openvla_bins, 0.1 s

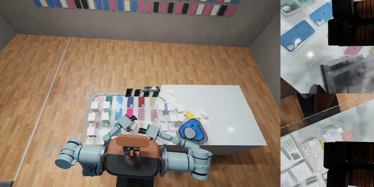R 87 412 1318, 19 61 76, 60 54 -59, 142, tips -78 -43 123, -123 -201 95, -100 -216 88, -14 -82 62, 6 -92 53. L -102 311 1367, -6 56 83, 37 -76 54, 112, tips -78 59 117, -103 183 107, -79 196 103, -12 82 62, 8 92 53. Camera 1380, 1 -53 -85

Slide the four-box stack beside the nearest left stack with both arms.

122 125 130 127 129 128 255 128 128 128 128 128 128 128 128 128 128 128 128 128 128 128 128 131 133 128 128 128 193 128 128 128 128 128 128 128 128 128 128 128 128 128 128 128
